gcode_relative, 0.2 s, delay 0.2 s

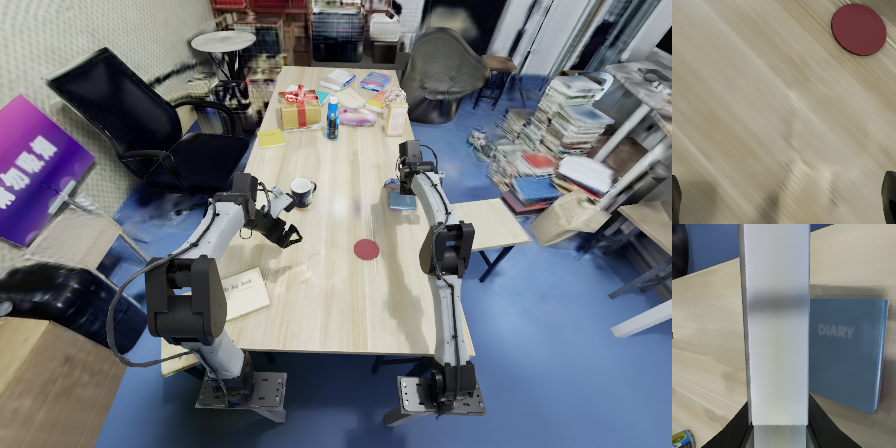R 636 -241 145, 64 -30 -71, -73 5 -68, 18. L 386 170 163, 36 -52 -77, -68 -72 16, 98. Camera -113 34 802, 64 -1 -77, 2 -100 3

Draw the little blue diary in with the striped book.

T1 G91 G1 X-16.8 Y0.2 Z6.4 A0.3 B3.2 C0.4 S0.0
T2 G91 G1 X0.0 Y0.0 Z0.0 A0.0 B0.0 C0.0 S98.0
